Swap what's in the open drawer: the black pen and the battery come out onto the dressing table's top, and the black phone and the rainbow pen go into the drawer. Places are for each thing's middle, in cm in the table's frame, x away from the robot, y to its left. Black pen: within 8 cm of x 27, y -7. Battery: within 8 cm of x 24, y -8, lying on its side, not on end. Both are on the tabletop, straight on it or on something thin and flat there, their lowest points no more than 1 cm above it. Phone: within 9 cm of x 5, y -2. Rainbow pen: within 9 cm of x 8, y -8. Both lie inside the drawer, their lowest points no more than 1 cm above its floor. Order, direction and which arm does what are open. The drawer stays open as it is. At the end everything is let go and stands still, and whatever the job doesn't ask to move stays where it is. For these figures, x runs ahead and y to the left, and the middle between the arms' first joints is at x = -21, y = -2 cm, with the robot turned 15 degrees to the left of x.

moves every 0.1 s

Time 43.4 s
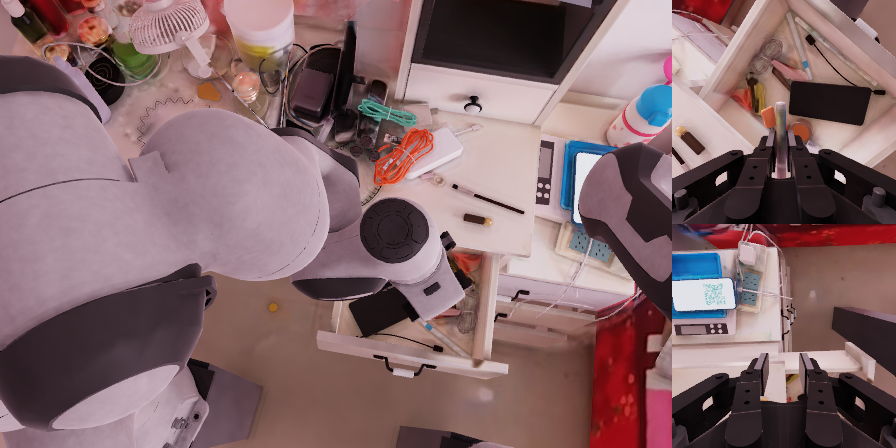C572 R596700309500600500479500402028e553575218 L530730305522597513417525451009e458583272

L517520498501496499491
L527527492501496499491
L520518491
L511519500
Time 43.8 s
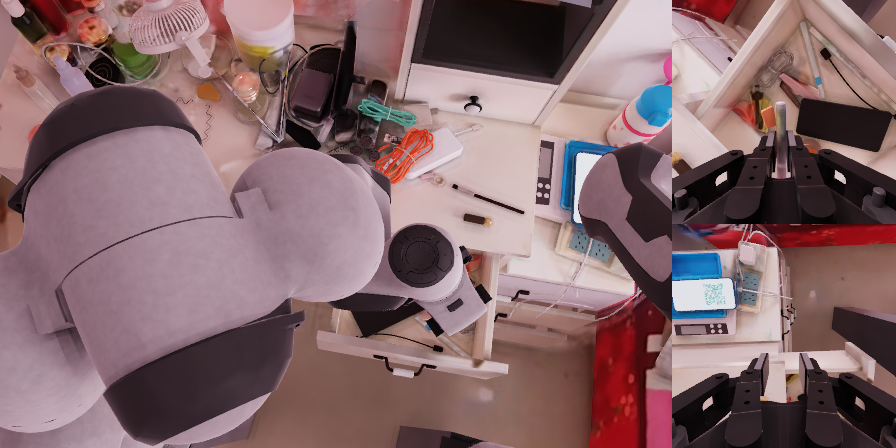C572 R596700309500600500479500402028e553575218 L538739302522597514419526447009e471590271

L506525506501498499491
L512537503
L512526498
L508521502
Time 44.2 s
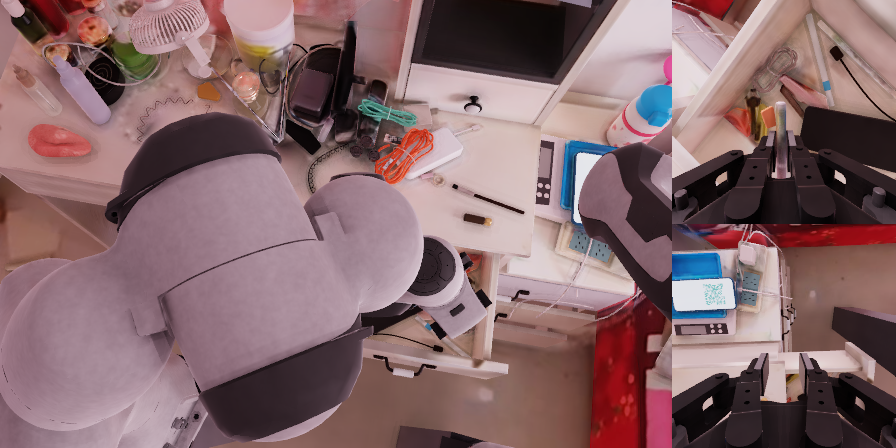C572 R596700309500600500479500402028e553575218 L542750302522596515420527446009e482600271

L505524507
L506537506
L507528502
L506518502
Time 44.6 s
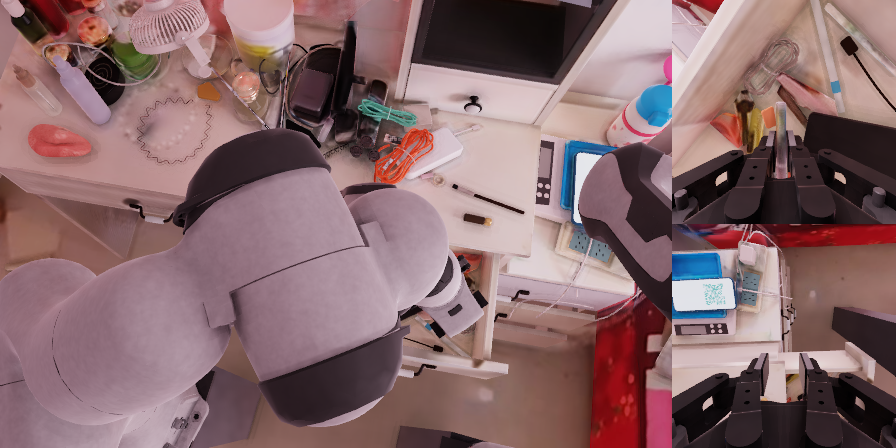C572 R596700309500600500479500402028e553575218 L543762304523596515420527446009e490609273

L504514504
L504520503
L504518501
L504511501
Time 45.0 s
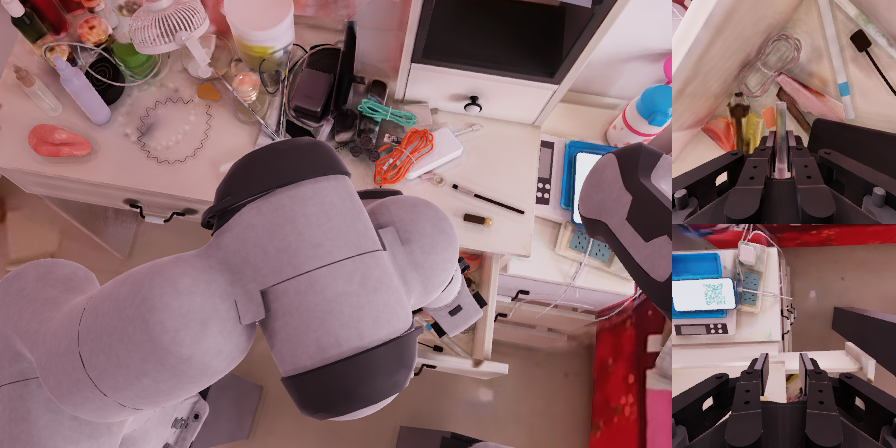C572 R596700309500600500479500402028e553575218 L544768305522596515420527446009e493615274

L503507502
L502507502
L502508501
L502508501
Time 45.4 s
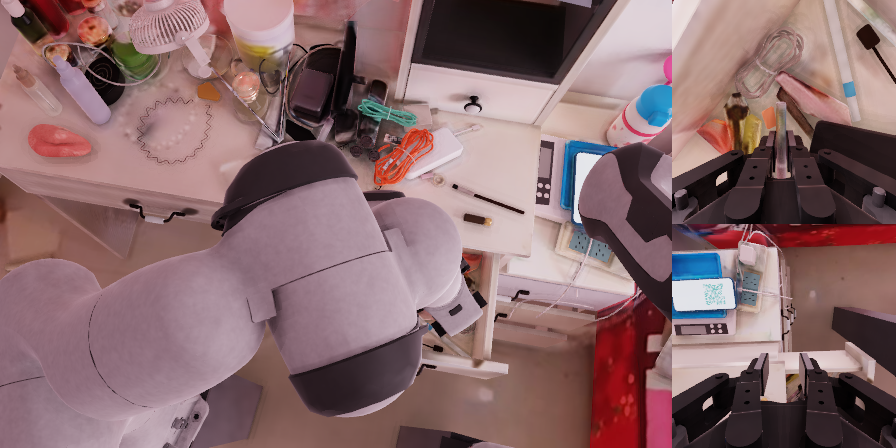C572 R596700309500600500479500402028e553575218 L545771306522596515420527446009e494617275

L502508501
L502507501
L501503500
hold
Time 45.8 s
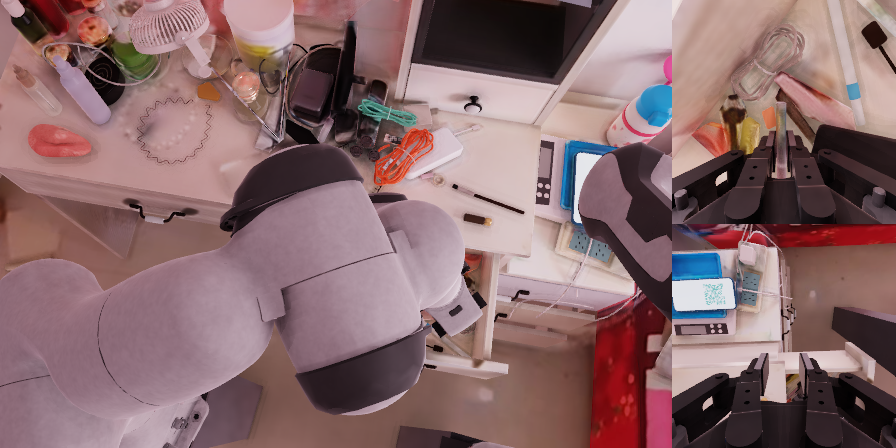C572 R596700309500600500479500402028e553575218 L545773306522596515420527446009e496619275

hold
hold
hold
L500499500500500500514
L500499500500500500509
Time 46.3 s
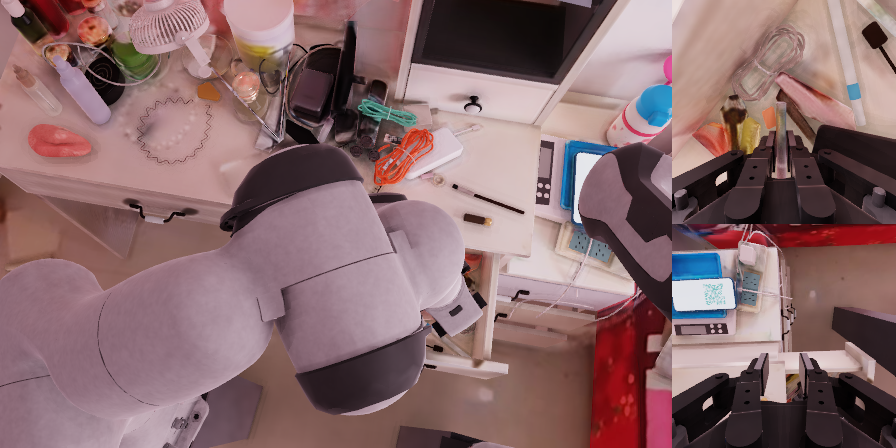C572 R596700309500600500479500402028e553575218 L546773306523596515420527446010e495618275

L497490498500500500509
L495481497500500500507
L491464494
L488455493
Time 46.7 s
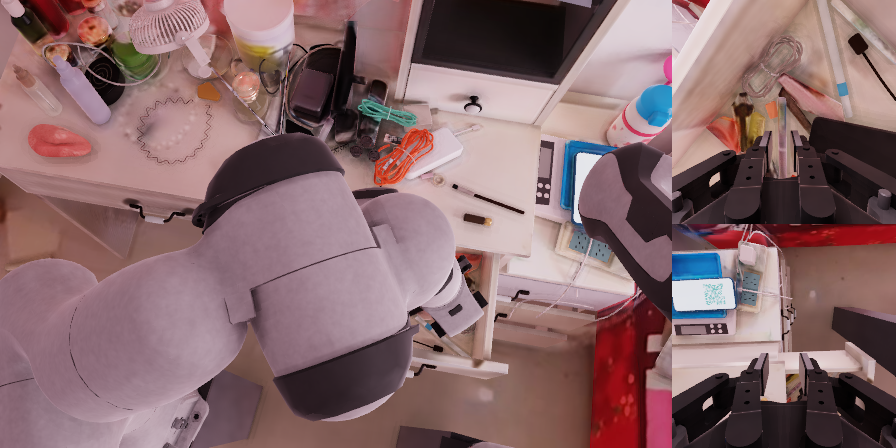C572 R596700309500600500479500402028e553575218 L544763304523596515420528446018e489610274

L485448492500500502500
L483446492
L481447494497500504500
L477448494496500506500
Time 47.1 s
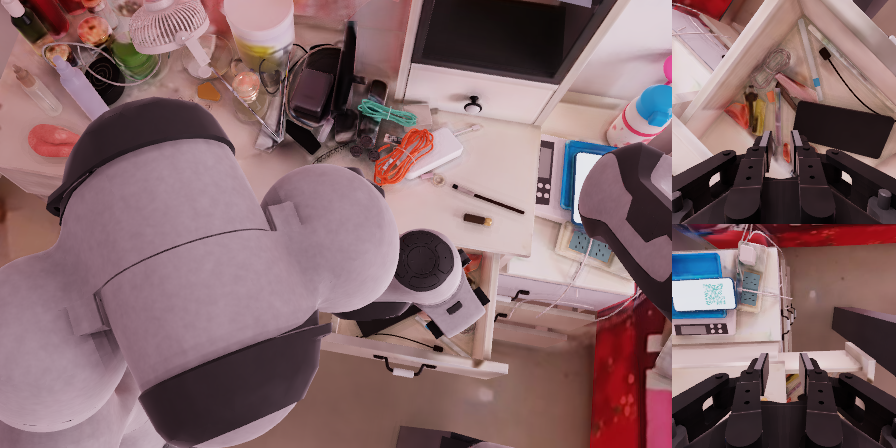C572 R596700309500600500479500402028e553575218 L537741301519597513419523446018e471591270

L473450498495500509500
L471451498494500509500
L468455496493500509500
L466455499494500508500
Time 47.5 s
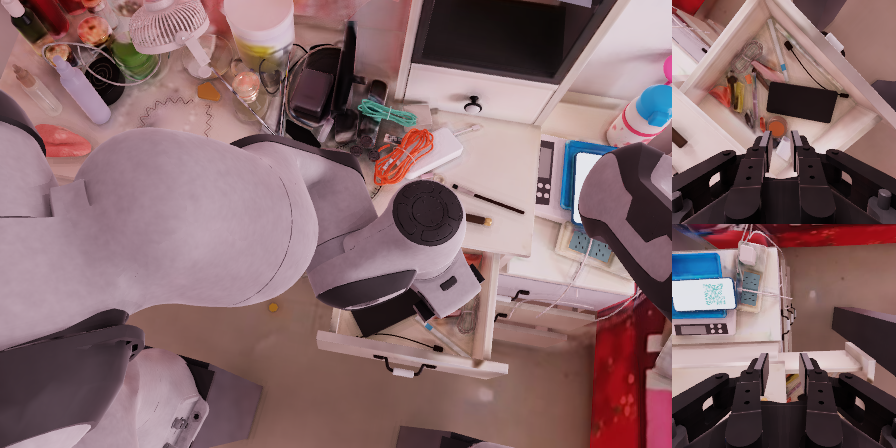C572 R596700309500600500479500402028e553575218 L524720300507600505417508444018e446578266

L467459500496500506500
L471462499496500505500
L479475500497500503500
L486483501
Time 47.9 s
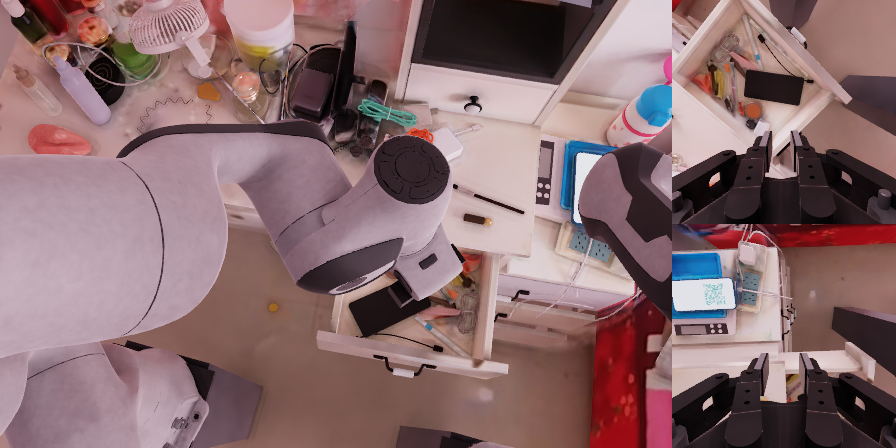C572 R596700309500600500479500402028e553575218 L514707300501600500417501444018e429575257

L494494501
L497499500
hold
hold
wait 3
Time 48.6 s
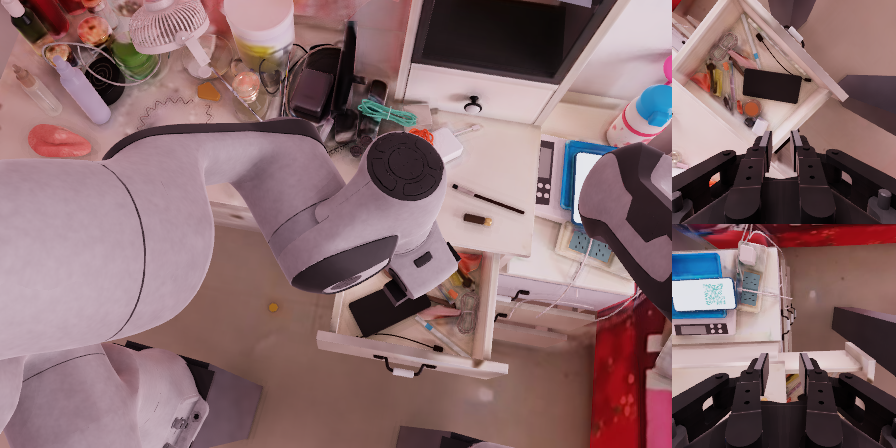C572 R596700309500600500479500402028e553575218 L513706300501600500417501444018e427575255

hold
hold
hold
hold
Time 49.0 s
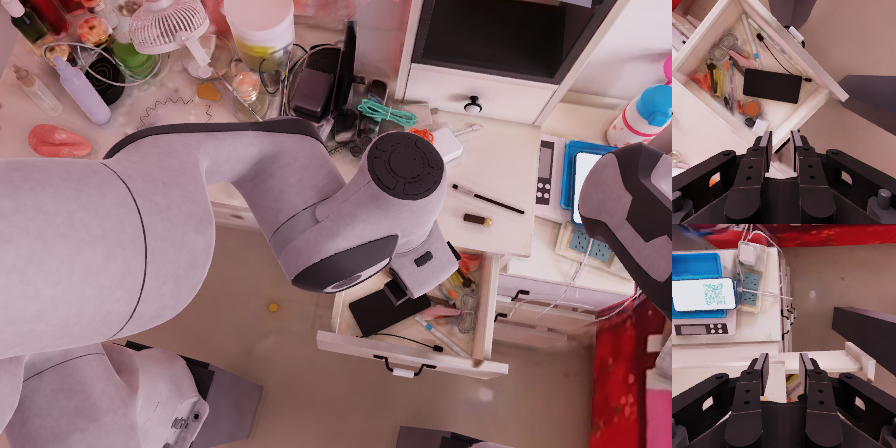C572 R596700309500600500479500402028e553575218 L513706300501600500417501444018e427575256

hold
hold
hold
hold
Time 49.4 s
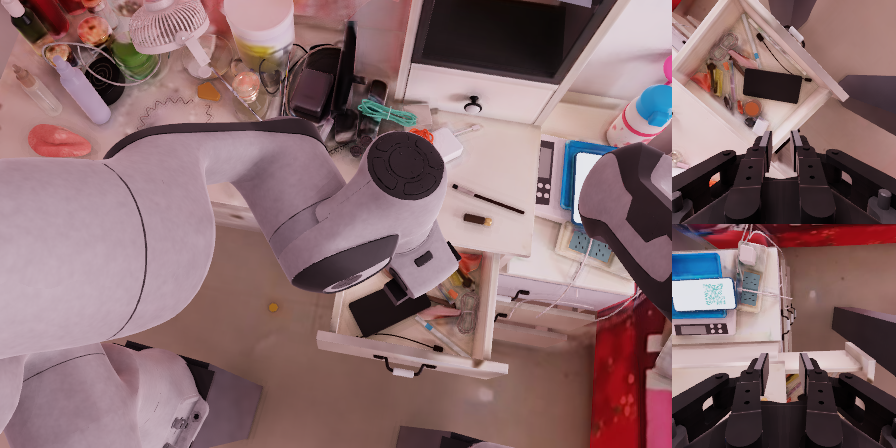C572 R596700309500600500479500402028e553575218 L513706300501600500417501444018e428575256

done
